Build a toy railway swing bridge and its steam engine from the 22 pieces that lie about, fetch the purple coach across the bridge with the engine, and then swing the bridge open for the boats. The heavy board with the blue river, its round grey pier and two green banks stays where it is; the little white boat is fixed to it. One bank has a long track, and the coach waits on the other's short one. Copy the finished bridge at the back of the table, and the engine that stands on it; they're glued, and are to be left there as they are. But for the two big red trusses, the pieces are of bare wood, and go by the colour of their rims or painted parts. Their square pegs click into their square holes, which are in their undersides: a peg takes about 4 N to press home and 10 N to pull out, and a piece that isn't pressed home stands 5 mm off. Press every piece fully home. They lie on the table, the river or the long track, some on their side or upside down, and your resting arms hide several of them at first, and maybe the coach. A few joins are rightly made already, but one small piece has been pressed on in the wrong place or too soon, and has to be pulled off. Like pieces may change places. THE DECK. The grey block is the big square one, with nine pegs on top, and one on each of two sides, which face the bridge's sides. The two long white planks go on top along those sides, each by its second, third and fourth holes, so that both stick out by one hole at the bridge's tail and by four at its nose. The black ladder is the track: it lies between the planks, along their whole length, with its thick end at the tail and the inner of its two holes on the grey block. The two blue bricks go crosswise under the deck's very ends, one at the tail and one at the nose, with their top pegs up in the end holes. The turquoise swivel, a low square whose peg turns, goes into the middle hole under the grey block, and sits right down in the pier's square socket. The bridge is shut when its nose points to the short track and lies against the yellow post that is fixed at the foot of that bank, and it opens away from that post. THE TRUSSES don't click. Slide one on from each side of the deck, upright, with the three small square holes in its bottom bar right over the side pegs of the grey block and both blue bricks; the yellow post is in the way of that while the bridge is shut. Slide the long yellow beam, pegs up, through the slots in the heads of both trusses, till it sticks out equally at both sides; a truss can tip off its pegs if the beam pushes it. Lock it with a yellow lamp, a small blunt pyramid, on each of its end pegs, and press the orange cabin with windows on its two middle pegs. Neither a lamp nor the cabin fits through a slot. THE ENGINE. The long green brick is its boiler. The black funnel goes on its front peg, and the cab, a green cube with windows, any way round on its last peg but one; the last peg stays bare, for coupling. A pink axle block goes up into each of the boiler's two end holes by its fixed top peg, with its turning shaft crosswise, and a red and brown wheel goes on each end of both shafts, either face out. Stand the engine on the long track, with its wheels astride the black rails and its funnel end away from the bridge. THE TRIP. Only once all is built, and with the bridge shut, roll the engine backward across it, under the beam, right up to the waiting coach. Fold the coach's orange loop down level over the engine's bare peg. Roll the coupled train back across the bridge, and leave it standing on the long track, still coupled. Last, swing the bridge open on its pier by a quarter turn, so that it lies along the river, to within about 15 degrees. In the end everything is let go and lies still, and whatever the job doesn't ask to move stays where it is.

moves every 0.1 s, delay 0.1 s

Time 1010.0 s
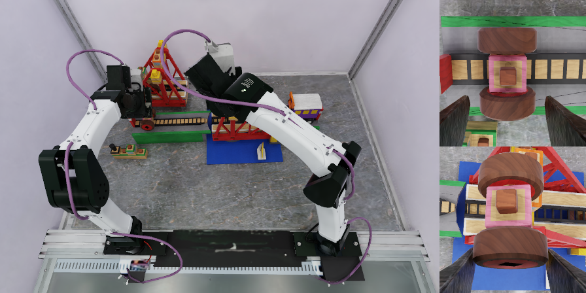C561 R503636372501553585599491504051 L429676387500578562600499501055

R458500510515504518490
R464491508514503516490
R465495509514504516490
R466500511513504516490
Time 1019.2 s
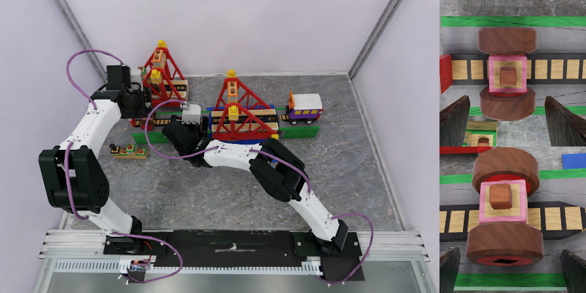C561 R469689382493533594599514503075 L429676387500578562600499501055

R503463477
R502466485501500504500
R503477494501501503500
R505489498
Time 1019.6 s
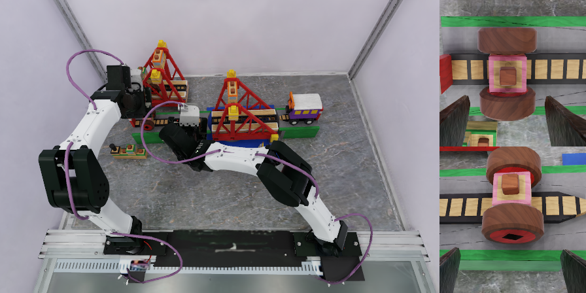C561 R469682376491532594599515505075 L429676387500578562600499501055

R505494498
R504493499
R504493499
R503491499
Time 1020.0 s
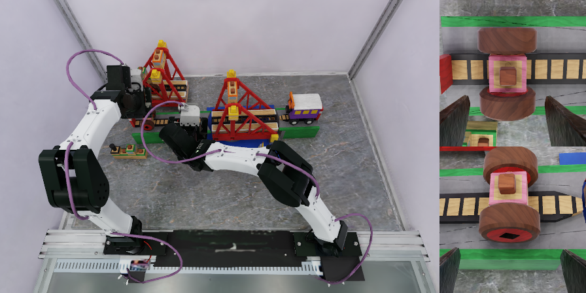C561 R470682376491533594599514504075 L429676387500578562600499501055

R502491500
R500493501
R499498501
hold
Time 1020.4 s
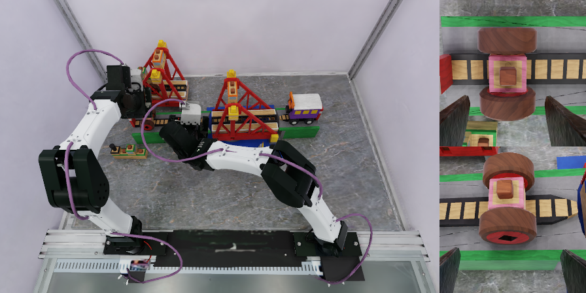C561 R470679375492533594599515504075 L429676387500578562600499501055

R499502501
R499502501
R499502501
R499502500
R499502500
R499502501
R499502501
R499502500
R499502500
R499502500
R499502501
R499502501
hold
R510499493 L507487496499502499500
R521496485501500499500 L513474492499505497500
R532492478502500498500 L520462488498507496500
R525483482503500500500 L518465490500507496500
R523476483507501502484 L524463488499509494500
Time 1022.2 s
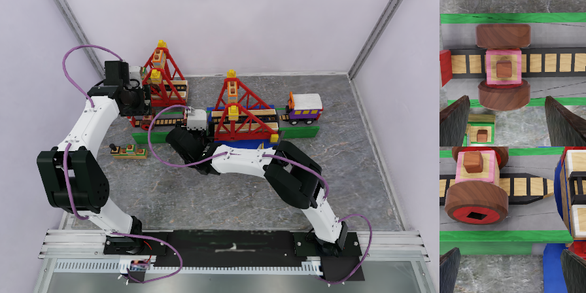C561 R477684372494535593599510503075 L430671387502579561600498499055

R524481482508501502484 L528464486497511493500
R533494478508501498488 L531460487497513492500
R535503479508501496460 L538468496496516491474
R533505482509501497460 L542484501494518490474
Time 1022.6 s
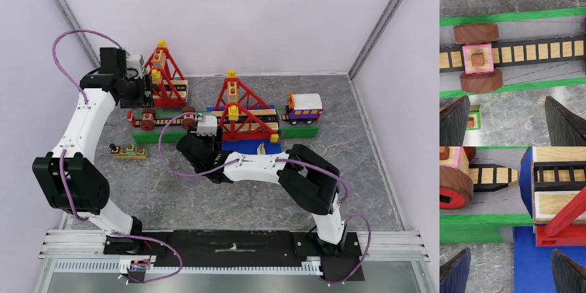C561 R486683366495531595600508502053 L437658385512577562599492491051

R531505484510502498469 L543498506491518490482
R527508488510502498479 L546508509490519489478
R523510492510502498481 L548508510490520488479
R519508495509502499491 L545504509493519488485
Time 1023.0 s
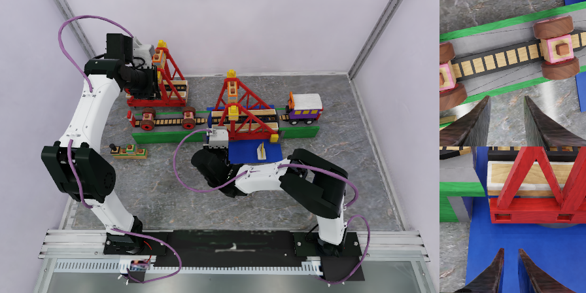C561 R497690361499526597600502501005 L448655390527578556596483477016

R509510502508502499500 L547503510494519488491
R502515508506502499500 L548503510494519487492
R498520511504501498500 L546503510494519488500
R499520516502501497500 L543514511494517489500
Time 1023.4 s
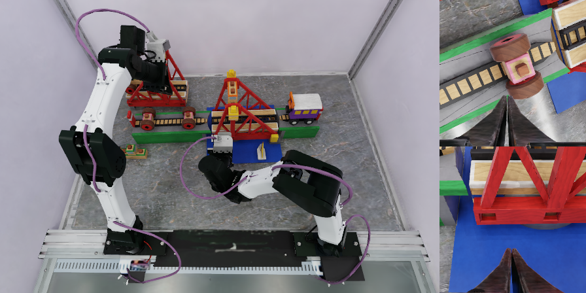C561 R499693362500519598600501499000 L460656396543576548589472464000

R498511520 L538524510493515490500
R497506526 L535531511494513491500
R497503520 L527523508495510493500
R495504511 L526523510497509493500
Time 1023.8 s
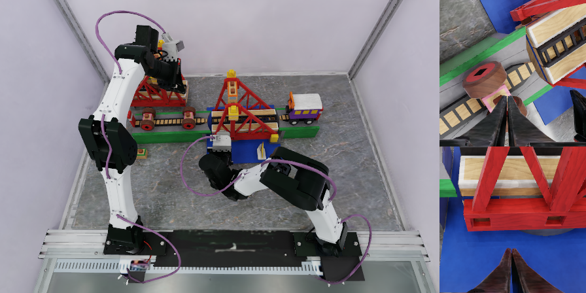C561 R500697367504518598600500496000 L469664402553575538582463457000

R494504503500496500500 L526521515500509493500
R493503501500496500500 L524517514501508493500
R494503501500496500500 L526522517501509493500
R494504500500496499500 L527524518500509493500
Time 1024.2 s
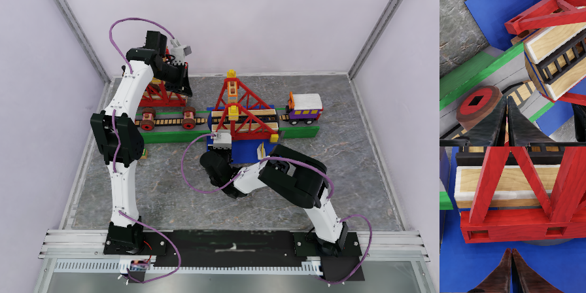C561 R500697369504517598600500496000 L474671405558575533579459454000

R495504500499497499500 L530528518501508494500
R497503500 L531534514501508494500
L526528505500506495500
L526525503500505495500
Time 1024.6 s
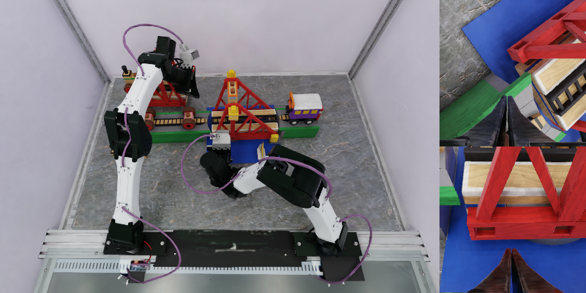C561 R499698369502517598600500498000 L480680411561573531576457451000

L524525502500504496500
L523527501499503496500
L519525499498502497500
L517524499497502497500
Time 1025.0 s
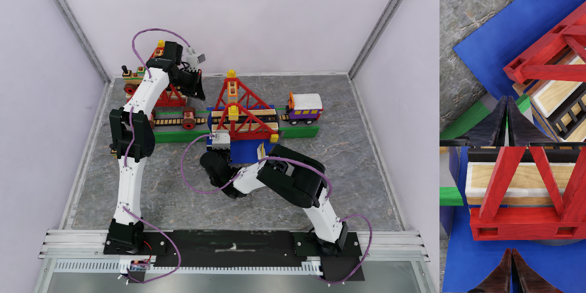C561 R498698369501517598600500499000 L485685412563571531574457448000

L515520500498501497500
L514519500498501498500
L514520498497501498500
L514519497497501498500
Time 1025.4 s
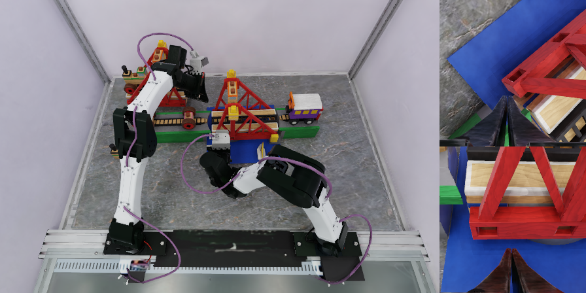C561 R498699369501518598600499499000 L487689413564571531573457448000

L513520497497501498500
L511521497497501499500
L510519497497501499500
L509517497497501499500
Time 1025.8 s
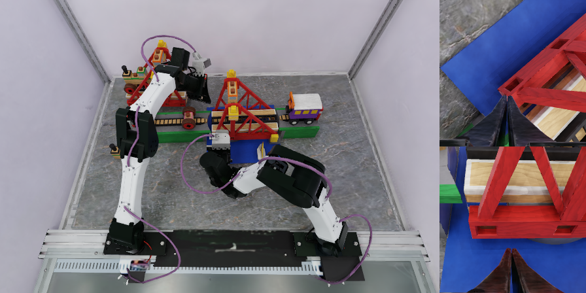C561 R498699369501518598600499499000 L490691413564570531573456447000

L507516496496501499500
L506514496496501499500
L506514495496501500500
L506512495497501499500
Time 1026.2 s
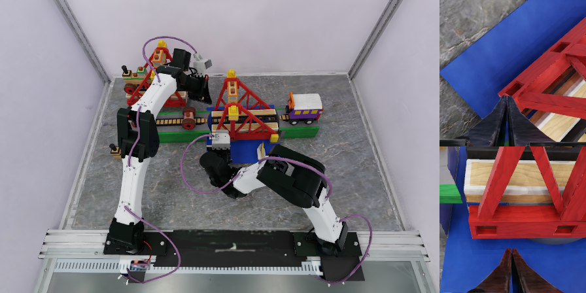C561 R498699369501518598600499499000 L490692413564570531573456447000

L505510496497501499500
L505509496
L504507497
L503504497
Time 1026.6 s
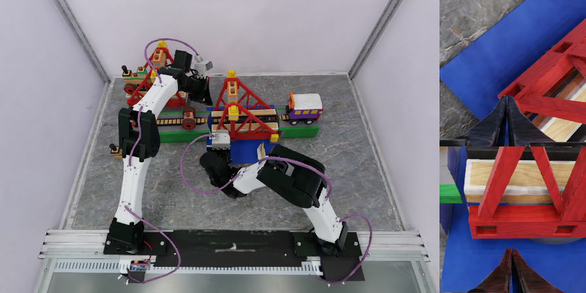C561 R498699369501518598600499499000 L491694413564571530573455448000

L502500498
L501498499
L501498499
hold
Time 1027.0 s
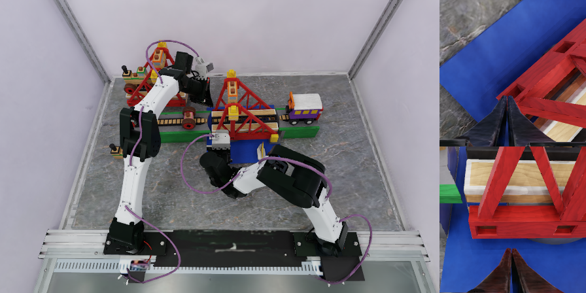C561 R498699369501518598600499499000 L492695412565571528573454448000

hold
hold
L499498500
L499498500
L499497500
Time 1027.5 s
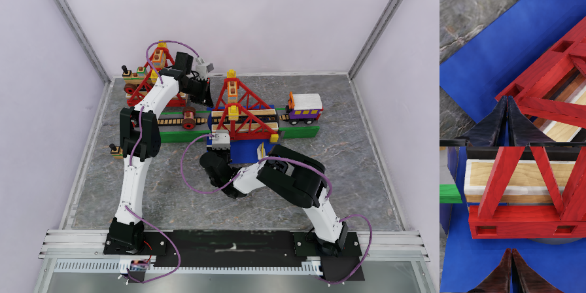C561 R498699369501518598600499499000 L492696412565571528572454448000

L499496501
L500495501
L500496501
L500496501
L500496501
L500496501
L500496501
R499498505 L503500503
R499498509500499501500 L506505504501499500500
R499498512 L508508505
R499501512 L510511505501498501500
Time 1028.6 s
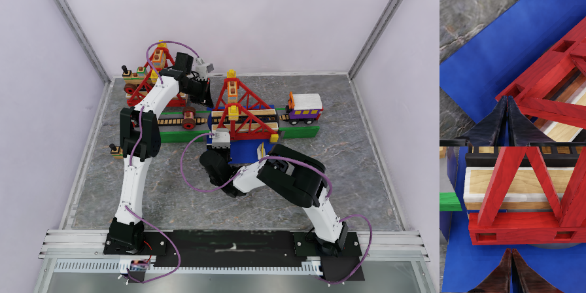C561 R499698370502517598600500497000 L492696412565570528572454449000

R496502508499497500500 L508513504
R494502506499496500500 L506515504
R495503505499497500500 L503518504499498502500
R496503506 L501520504499498503500
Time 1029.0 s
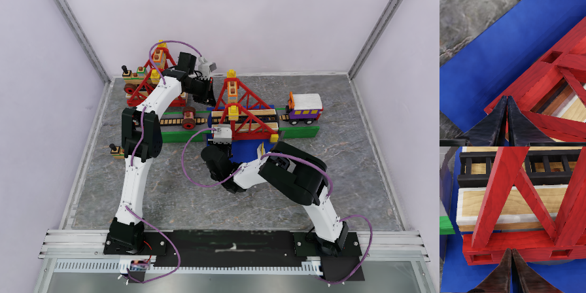C561 R500696374504517599600502496000 L495695412566569529571453448000

R496504505 L502522504499498503500
R496505504500497499500 L504525503498498503500
R496504504500497499500 L503525503498498503500
R496505504500497499500 L502525502497498504500
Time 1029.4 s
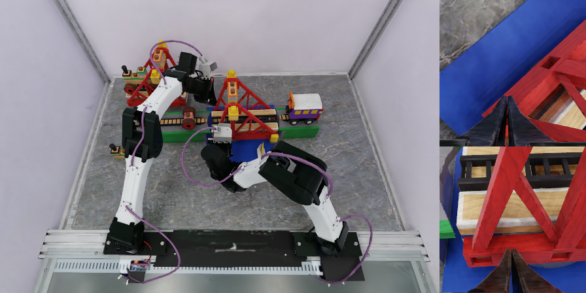C561 R499696374504517599600502496000 L496695413567568530571453447000

R496504504500497500500 L499523502498498504500
R496505504500497500500 L498520503498498504500
R496504503 L498517503499498504500
R497504503 L498517503499498503500
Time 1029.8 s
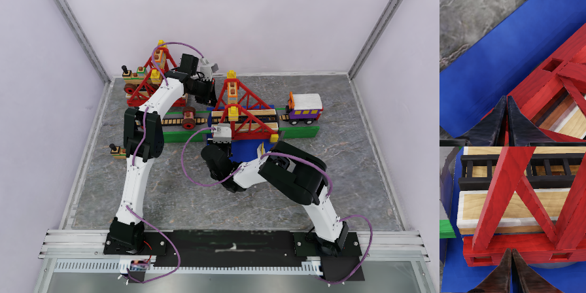C561 R499696374504516599600502496000 L497697413567569529571453448000

R497504503 L498515502499498503500
R498504503 L499510502
R497504503 L499504501
R497504503
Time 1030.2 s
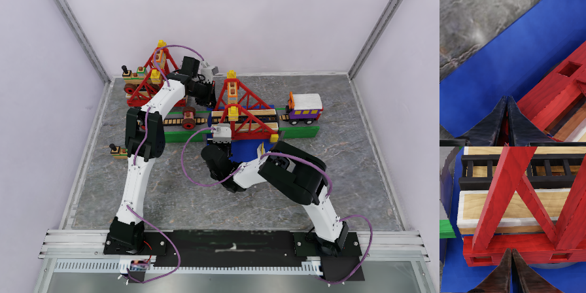C561 R499696374504516599600501496000 L496701413564571530573455449000

R497504503
R498504503
R497504503 L501500497
R497504503 L501500495
R497504503 L501500493
R497504503 L500499491
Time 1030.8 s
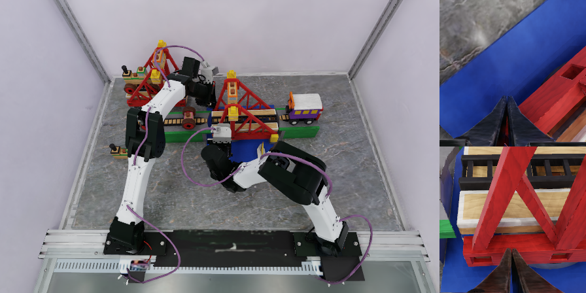C561 R499696374503516599600501496000 L496702414564571530574455449000

R498504503 L500495490
R498504503 L500489490
R498504503 L500486488
R498504503 L500486485498502500500
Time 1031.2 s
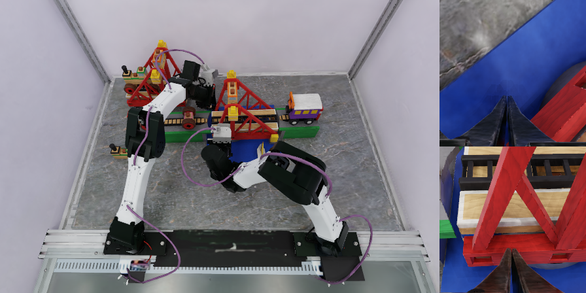C561 R499696374503516599600501496000 L496705414564570531574455450000

R497504503 L501488482496502500500
R498504503 L502489479495502500500
R498504503 L502490478494503500500
R498504503 L502490478494503500500
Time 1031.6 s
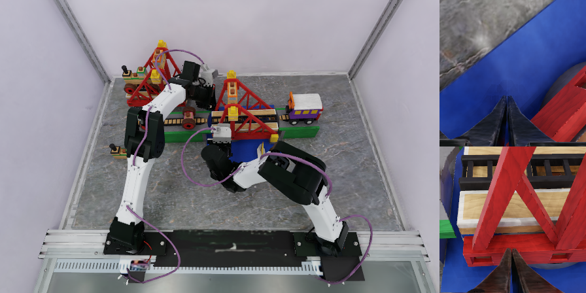C561 R499696374503516599600501496000 L496705414564570532574456449000

R497504503 L502490478493503500500
R498504503 L502490478493503500500
R498504503 L502490478493503500500
R497504503 L502490478493503500500
R498504503 L502491479493503500500
R498504503 L502492481494502500500
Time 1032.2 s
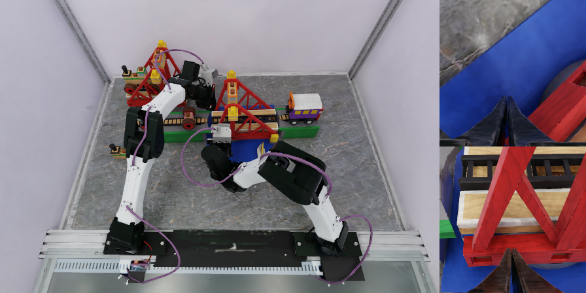C561 R499696374503516599600501496000 L496704413564570532574456449000

R498504503 L502497482494502500500
R498504503 L502499485495502500500
R498504503 L502501487495502500500
R498504503 L502504489495502500500
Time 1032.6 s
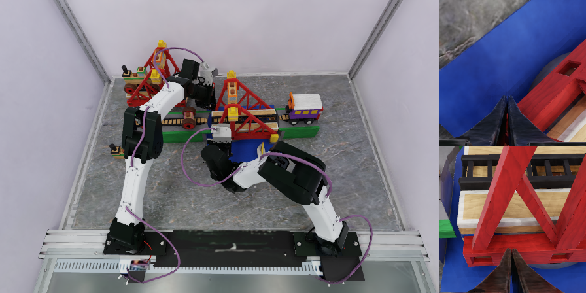C561 R499696374503516599600501496000 L496701411564570531574455449000

R498504503 L502505489495502500500
R498504503 L502505489495502500500
R496505500499498500500 L499502496497501500500
R495507497498497500500 L496499504499500500500
R494508494498497500500 L495498506
R494508491498496500500 L493497509
R494508486498496500500 L490496508
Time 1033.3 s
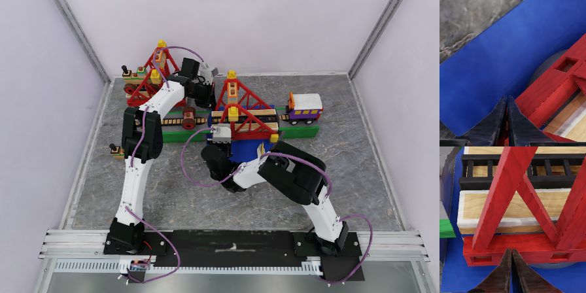C561 R499696374503516599600501496000 L496700411564571530574455450000

R494508482498496500500 L489497509
R497509480498497499500 L487500509
R498508480498497499500 L489500509
R499507483 L489497511503500498500
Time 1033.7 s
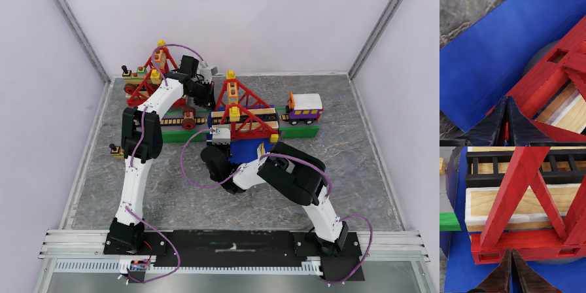C561 R498697373502517599600501498000 L495698409563573527574454451000

R501505487 L489494512504500498500
R502503489 L488492513505500498500
R502503489 L486490513505499499500
R502503489 L485489513505499499500
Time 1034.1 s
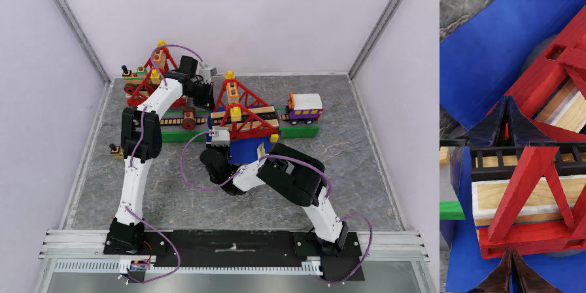C561 R498698371501517599600500499000 L494698408564573526573453451000

R501501491 L485489513505499499500
R500497494 L486489513505498499500
R501495498 L486489513505498499500
R502495500 L486490513505498500500
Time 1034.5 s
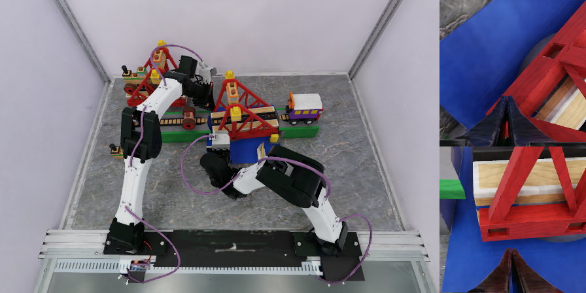C561 R498699369499518598600500501000 L494698408564572525573453450000

R502496501 L486490513505498500500
R502499500 L486490514505498500500
L487491513505498500500
R501502500 L490492513505498500500
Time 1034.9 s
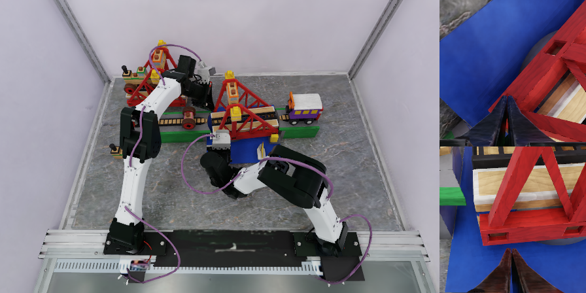C561 R498698369500518598600501500000 L493698408564572525573453450000

L496492512506499499500
L502491510506500499500
L506491509506500499500
L506492508505500499500
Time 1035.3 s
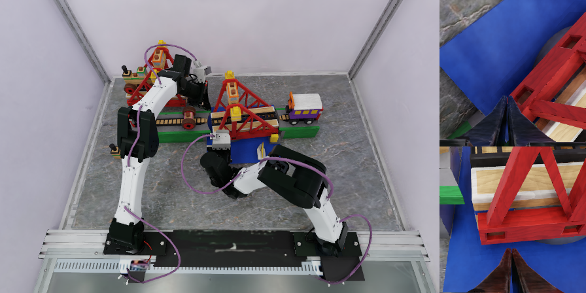C561 R498698369500518598600500500000 L489697409564572526574453452000

L505493507505500499500
L504495505503500500500
L502498503
hold
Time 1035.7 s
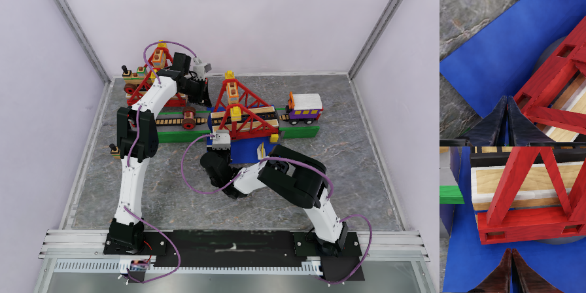C561 R498698369500518598600500500000 L490695412565570530573454449000

L500504499
L500507498
L500507498
L500506498
L500506498
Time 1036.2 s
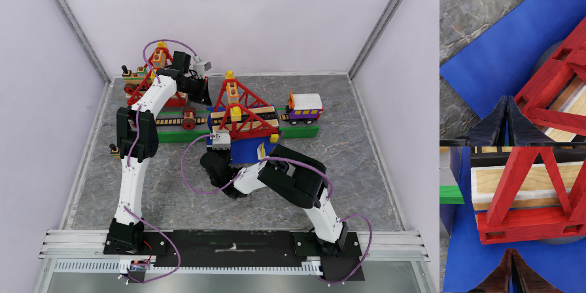C561 R498698369500518598600500500000 L490694412565570531573455449000

L500506498
L499506498
L499506498
L499505498
R500500504 L499505498
R501500508502500500500 L499505498
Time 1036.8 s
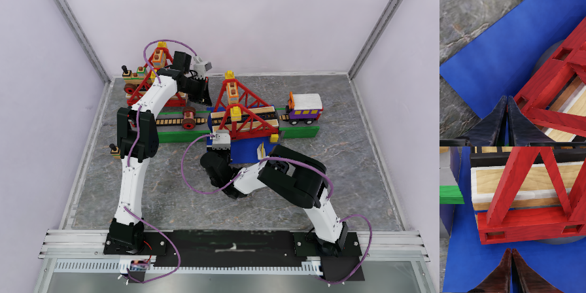C561 R498698369500518598600500500000 L490694412564570531573455449000

R501500508 L499504499
R499500510 L500504499
R500502512502500500500 L500504499
R500504512 L500504500
